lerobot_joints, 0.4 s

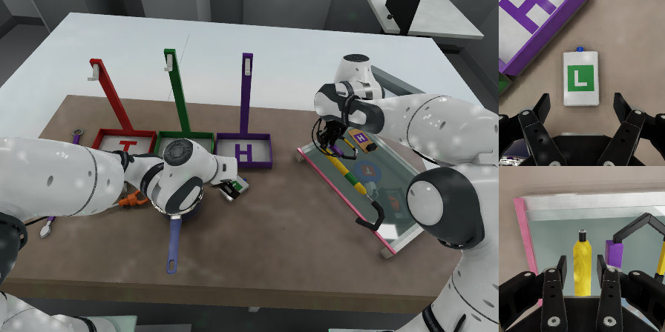R joints 6 25 3 -93 -4 114 -21, 643 -313 107, -8 -5 -100, 54 -84 0, 38. L joints -24 4 -17 -141 -2 171 10, 463 50 73, 31 -29 -91, -71 -71 -2, 83. Camera 5 0 851, 57 -2 -82, 4 -100 5
{"right_j1.pos": 6.2, "right_j2.pos": 25.1, "right_j3.pos": 2.7, "right_j4.pos": -93.5, "right_j5.pos": -4.5, "right_j6.pos": 114.3, "right_j7.pos": -21.0, "right_grip.pos": 44, "left_j1.pos": -23.6, "left_j2.pos": 4.5, "left_j3.pos": -17.3, "left_j4.pos": -141.1, "left_j5.pos": -1.7, "left_j6.pos": 171.5, "left_j7.pos": 9.6, "left_grip.pos": 94}

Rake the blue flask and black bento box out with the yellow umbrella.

{"right_j1.pos": 6.2, "right_j2.pos": 25.1, "right_j3.pos": 2.7, "right_j4.pos": -93.5, "right_j5.pos": -4.5, "right_j6.pos": 114.3, "right_j7.pos": -21.0, "right_grip.pos": 44, "left_j1.pos": -25.6, "left_j2.pos": 9.4, "left_j3.pos": -14.9, "left_j4.pos": -138.5, "left_j5.pos": 2.1, "left_j6.pos": 174.1, "left_j7.pos": 5.1, "left_grip.pos": 94}
